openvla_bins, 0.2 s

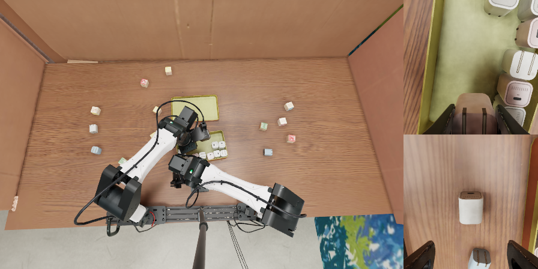R -9 180 819, 1 31 95, -8 -95 31, 59. L -48 40 873, 22 24 94, 35 88 -31, 29. Camera 932, 0 -29 -96

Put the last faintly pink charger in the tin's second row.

128 128 128 128 128 128 155 126 130 133 128 131 136 50
